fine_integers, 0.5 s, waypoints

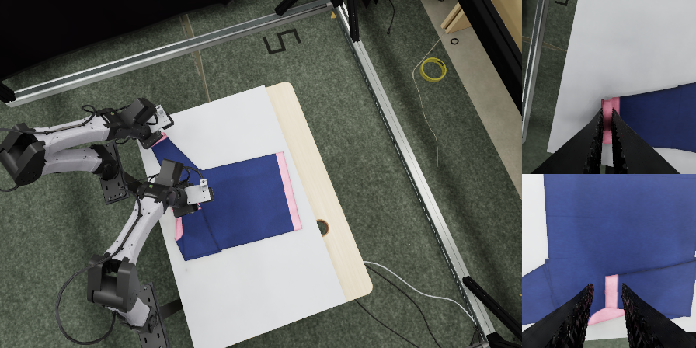R 250 47 62, 33 -4 -94, -9 -100 1, 40. L 193 319 17, 32 8 -94, 25 -97 0, 11. Camera 383 -209 1218, 8 23 -97, 94 -33 0
24989,4662,6200,30689,-1347,5222,3992,19295,31927,1749,-30345,-3811,-5211,1141

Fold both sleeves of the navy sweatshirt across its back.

24867,1296,10967,30683,-1304,5129,4014,19290,30573,9022,-30204,-2996,-5031,0
